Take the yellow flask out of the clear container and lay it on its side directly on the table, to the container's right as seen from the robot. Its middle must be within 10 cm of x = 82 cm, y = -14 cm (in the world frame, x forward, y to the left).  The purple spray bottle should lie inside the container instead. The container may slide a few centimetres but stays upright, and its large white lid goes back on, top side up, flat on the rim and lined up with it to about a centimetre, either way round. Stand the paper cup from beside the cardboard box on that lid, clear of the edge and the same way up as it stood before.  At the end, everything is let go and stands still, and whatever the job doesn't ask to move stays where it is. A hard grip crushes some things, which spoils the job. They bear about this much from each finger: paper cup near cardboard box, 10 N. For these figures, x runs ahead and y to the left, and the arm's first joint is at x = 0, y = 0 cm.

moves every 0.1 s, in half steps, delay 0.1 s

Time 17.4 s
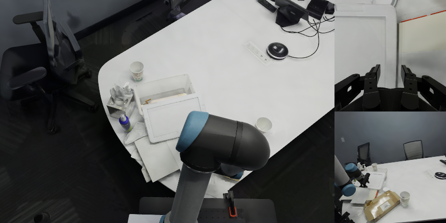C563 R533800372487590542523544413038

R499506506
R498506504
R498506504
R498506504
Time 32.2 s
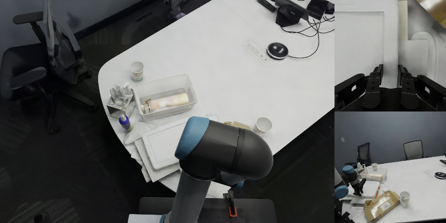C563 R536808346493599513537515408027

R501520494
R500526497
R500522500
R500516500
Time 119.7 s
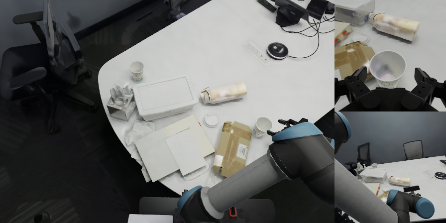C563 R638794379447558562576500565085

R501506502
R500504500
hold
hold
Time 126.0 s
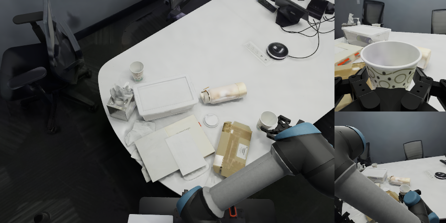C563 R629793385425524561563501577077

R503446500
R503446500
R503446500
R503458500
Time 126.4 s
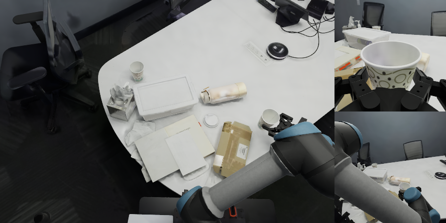C563 R629788386425524561563501577077

R502470499
R502482499
R502488499
R503492500
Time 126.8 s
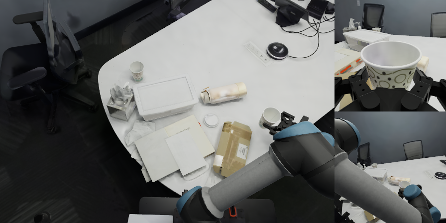C563 R629784385425524561563501577077

R503494500
R503494500
R503496500
hold
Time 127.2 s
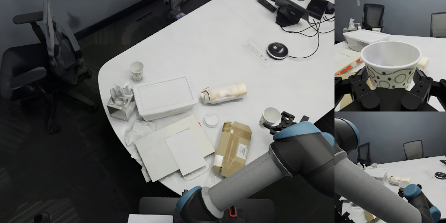C563 R629783386425524561563501577077

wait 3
R489500511500496500500
R455496543500486500500
R397492589500472500500
R324488639500456500500
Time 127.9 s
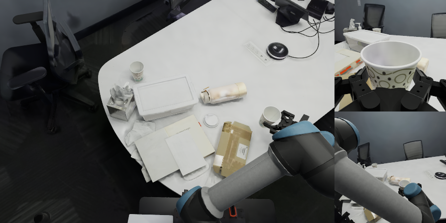C563 R628782387424525560562500579077

R342492623501462502500
R279488649501450502500
R325492611501462502500
R255488632498450501500
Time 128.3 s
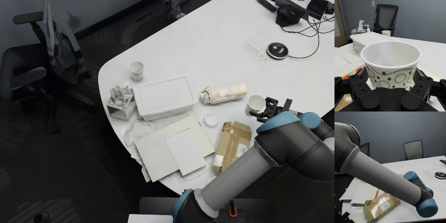C563 R606780405414524544546500589077

R305492601498460501500
R227486616498448501500
R282492586498458501500
R207484591498448501500
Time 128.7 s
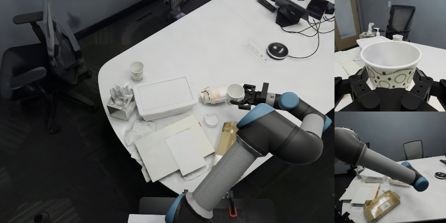C563 R579778419407524527528500596077

R270490564498458501500
R205484563498448501500
R272492540498460501500
R222488532498454501500
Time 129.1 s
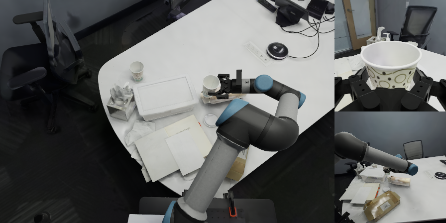C563 R549775428403524509509500600077

R286494519498464501500
R256490507498460501500
R258490498500460500500
R289492491500466500500
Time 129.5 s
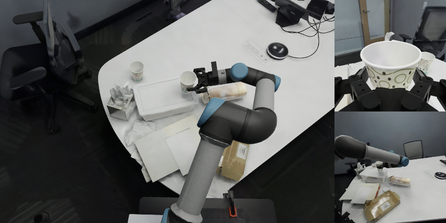C563 R524773430403524495495500600077

R344498490500476500500
R401502491497484500500
R447506494497492500500
R471508495
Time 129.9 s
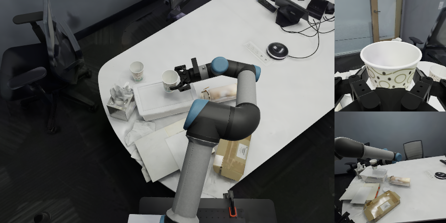C563 R504771430404524484484499599077

R485510497
R490512497
R493510498
R496508498
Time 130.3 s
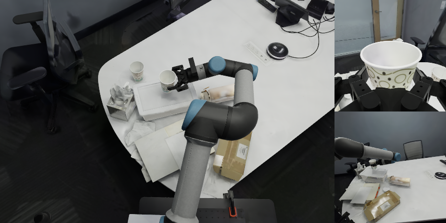C563 R502771429405524483483500598077

R499506498
hold
hold
hold
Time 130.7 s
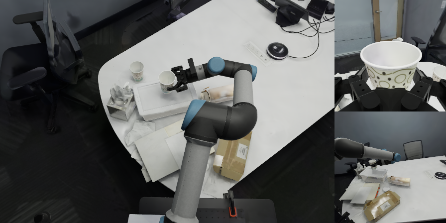C563 R501772429405524483482501598077

hold
R502510499
R502522499
R502534499
R500542500
R501546502
R501540502
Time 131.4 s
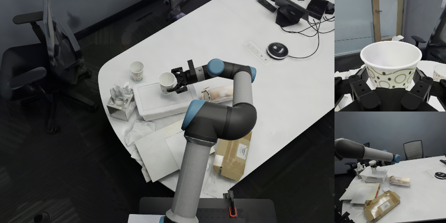C563 R501776429405524483482500598077

R501536502
R501530502
R501528502
R501526502
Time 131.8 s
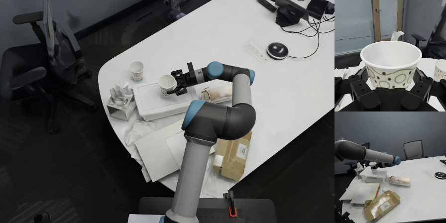C563 R501780429405524483482501598077

R501526502
R501526502
R501520502501500502508
R501514502500500500508
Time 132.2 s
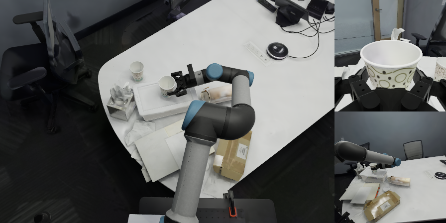C563 R501784429405524483482501598077

R501508502500500500508
R502502503500500500508
R502500503502500499505
hold
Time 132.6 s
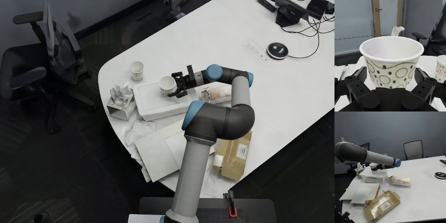C563 R501785429405524483482501598085

hold
hold
hold
hold
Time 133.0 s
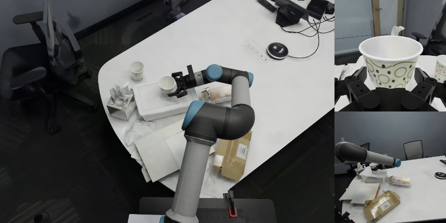C563 R501785429405525483482500598085

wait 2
R511496501
R524496504
R535496505
R542498508
R547502508
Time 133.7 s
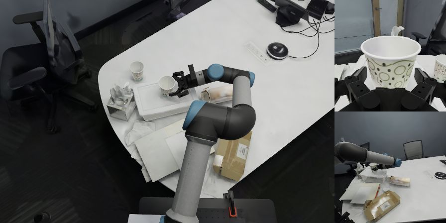C563 R503785430405525483482500598085

R547504508
R547502508
R547498508
R546494507
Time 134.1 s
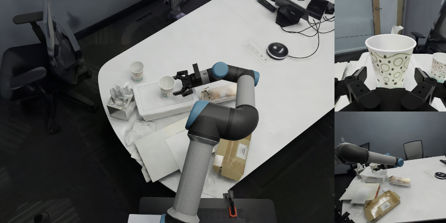C563 R510784431405525483482500598085

R546492507
R543492506
R539492505
R534496504
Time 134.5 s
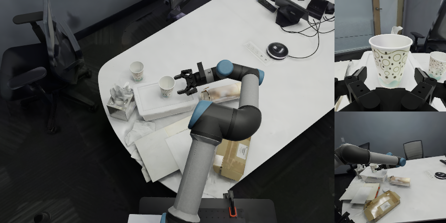C563 R515783432405525483482500598085

R531488504
R528482503
R528476503
R529472505
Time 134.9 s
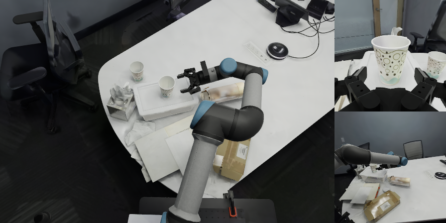C563 R518781432405525483482500598085

R529468505
R529466505
R522474503
R515482503
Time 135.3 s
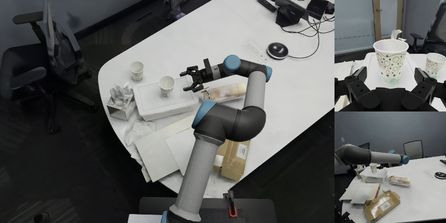C563 R522777433405525483482500598085

R508490501
R504496502
hold
hold
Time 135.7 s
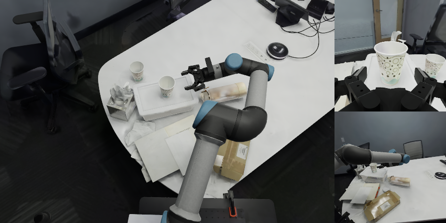C563 R523775433405525483482500598085

hold
hold
hold
hold
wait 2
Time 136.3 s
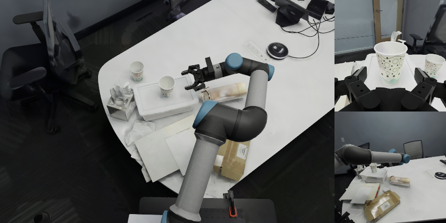C563 R523775433405525483482500598085

hold
hold
hold
hold
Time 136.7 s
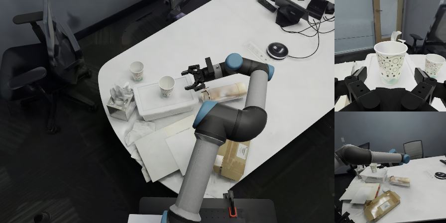C563 R523775433405525483482500598085

hold
hold
hold
hold
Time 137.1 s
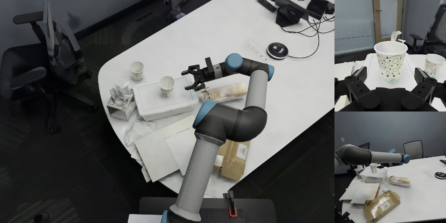C563 R523775433405525483482500598085

hold
hold
hold
hold
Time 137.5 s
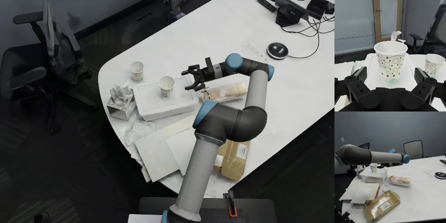C563 R523775433405525483482500598085

done
